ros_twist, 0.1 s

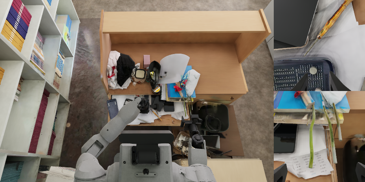R 379 -328 124, 85 -1 -52, -1 -100 0, 90. L 463 -36 46, 5 -24 -97, -99 12 -8, 27. Camera 57 27 1351, 39 1 -92, 0 -100 -1

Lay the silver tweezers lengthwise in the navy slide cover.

right_twist: {linear: {x: -0.009, y: -0.014, z: 0.008}, angular: {x: 0.00, y: 0.00, z: 0.00}}
right_gripper: {position: 0.089}
left_twist: {linear: {x: -0.134, y: 0.051, z: -0.001}, angular: {x: -0.04, y: -0.05, z: -0.57}}
left_gripper: {position: 0.027}
